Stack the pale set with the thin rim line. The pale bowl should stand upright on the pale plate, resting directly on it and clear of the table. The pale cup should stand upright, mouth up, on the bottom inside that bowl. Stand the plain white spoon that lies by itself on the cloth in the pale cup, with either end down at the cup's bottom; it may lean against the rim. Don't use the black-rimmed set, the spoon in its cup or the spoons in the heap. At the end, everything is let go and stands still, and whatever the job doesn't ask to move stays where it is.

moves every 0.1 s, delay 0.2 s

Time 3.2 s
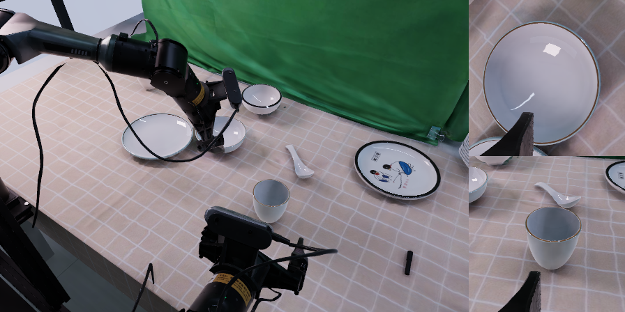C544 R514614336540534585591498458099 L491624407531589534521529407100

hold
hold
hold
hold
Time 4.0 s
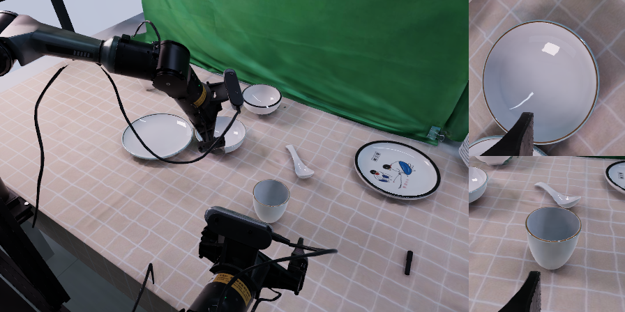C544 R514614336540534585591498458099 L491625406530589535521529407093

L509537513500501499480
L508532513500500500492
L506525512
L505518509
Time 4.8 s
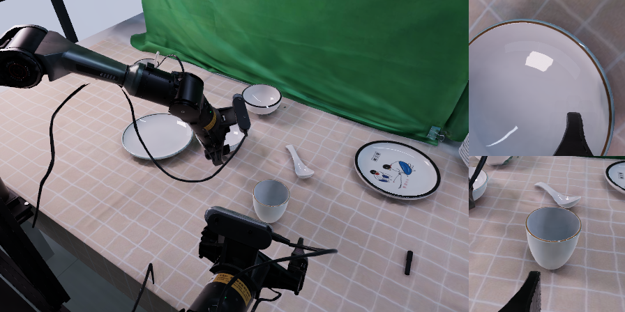C544 R514614336540534585591498458099 L495641410529589535520530407047

L506507507
L506507507
L506506507
L505503506
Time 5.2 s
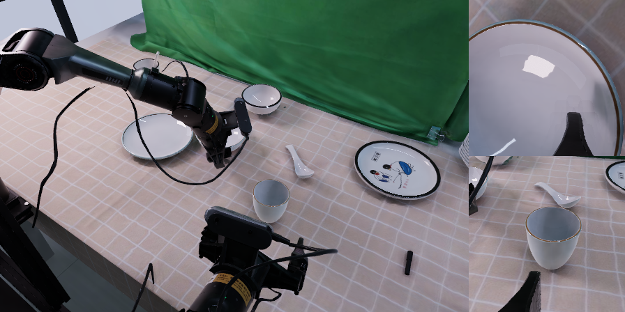C544 R514614336540534585591498458099 L495644412528589535520530407047

L504501505
L503499504
L503499504
L503499504
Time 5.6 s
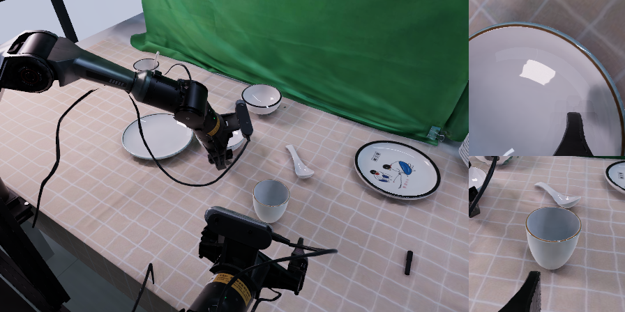C544 R514614336540534585591498458099 L496646412529589535520530407047

L502499504
L502499503
L501499502
hold
hold
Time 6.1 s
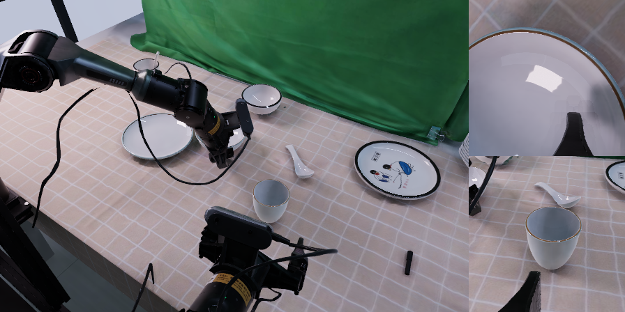C544 R514614336540534585591498458099 L497646413530589535521530407047

L500500500500500500460
L500500500500500500460
L500500500500500500469
L500500500500500500489
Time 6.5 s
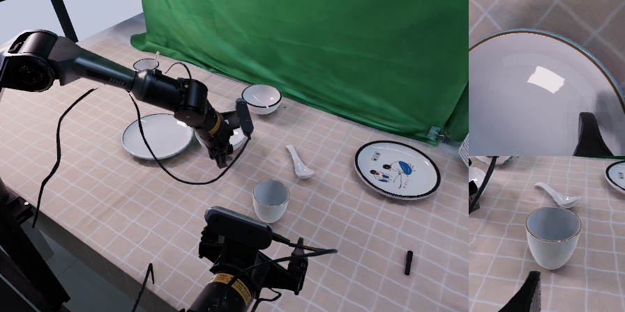C544 R514614336540534585591498458099 L497646413530589535521530407022

hold
hold
hold
L494489500
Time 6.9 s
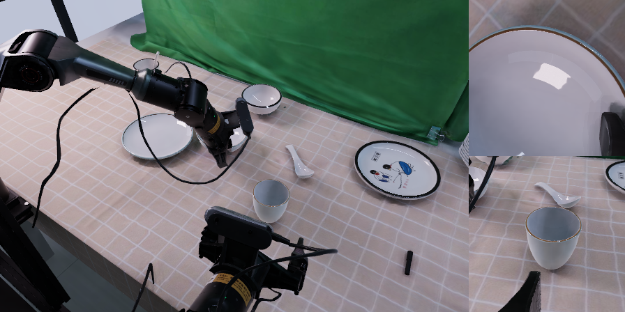C544 R514614336540534585591498458099 L497645413530589535521530407006

L489478500500499500496
L476474501500497500496
L465471504500495500496
L467475505500495500496
L465482506501494500496
L461487506501494500496
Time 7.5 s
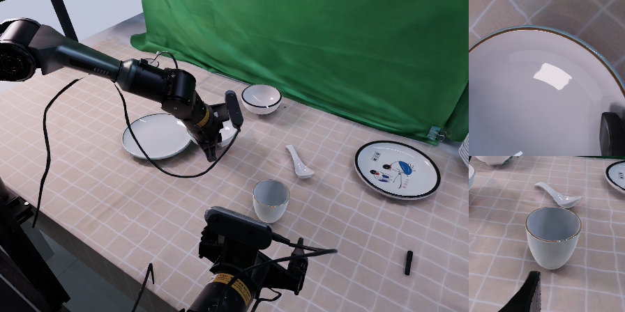C544 R514614336540534585591498458099 L489640413529589535523529407006

L457490507501494500496
L458490508501494499496
L462490507502495498496
L468491506502495498496
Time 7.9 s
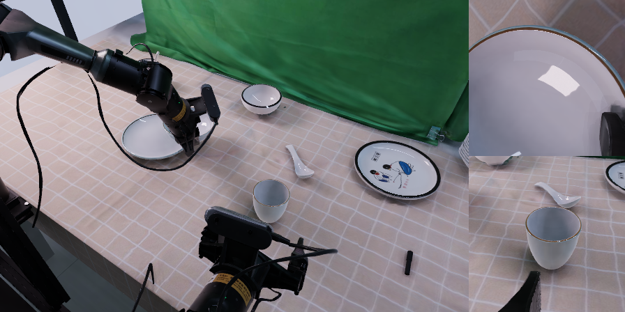C544 R514614336540534585591498458099 L476638414524590536530529409006

L474492505502496498496
L484492504501498498496
L487493504
L488494504501499498496
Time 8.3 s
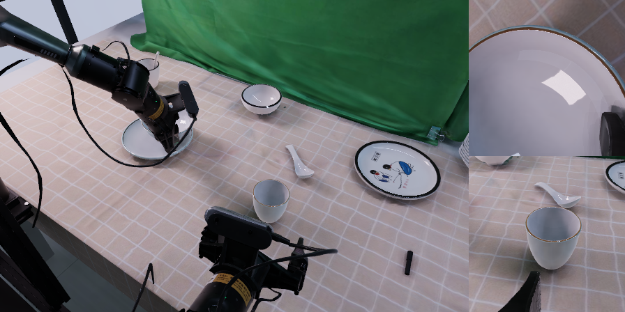C544 R514614336540534585591498458099 L465637415522590538535529411006

L488495504
L489495503
L490494503502499499496
L491494503
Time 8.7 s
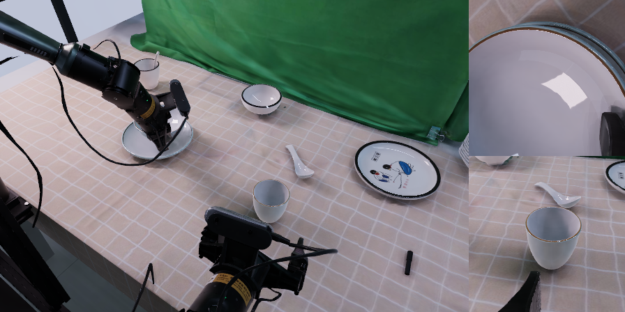C544 R514614336540534585591498458099 L461637416522590538537529412006

L491495503
L492495503501499499496
L495495503
L497494503
